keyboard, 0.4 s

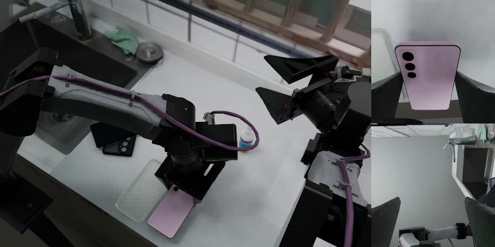R 163 505 470, -47 0 88, -1 100 -1, 87. L -3 730 324, 12 99 9, 83 -5 -55, 68. Camera 769, 0 82 57, 100 0 0

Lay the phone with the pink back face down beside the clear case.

R> x1 L> f2 x40
